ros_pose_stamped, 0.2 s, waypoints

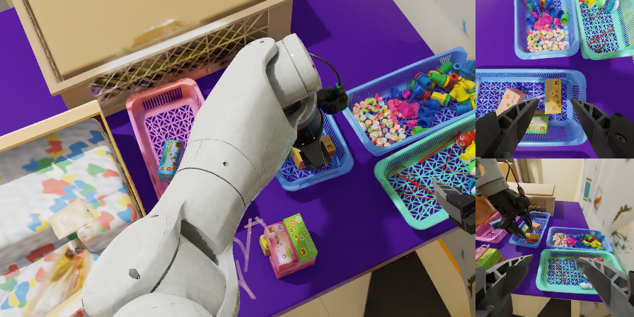R 262 -209 173, 81 12 -58, 15 -99 1, 79. L 427 -62 59, 2 -32 -95, -100 -1 -2, 55. Camera 66 187 869, 42 -14 -90, -33 -94 -1
right_pose: {position: {x: 0.2622, y: -0.2090, z: 0.1735}, orientation: {x: -0.886, y: -0.070, z: -0.457, w: 0.030}}
right_gripper: {position: 0.0788}
left_pose: {position: {x: 0.4270, y: -0.0618, z: 0.0593}, orientation: {x: 0.701, y: -0.694, z: 0.122, w: 0.110}}
left_gripper: {position: 0.0550}

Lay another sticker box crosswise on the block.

left_pose: {position: {x: 0.4298, y: -0.0651, z: 0.0587}, orientation: {x: 0.704, y: -0.690, z: 0.125, w: 0.112}}
left_gripper: {position: 0.0482}
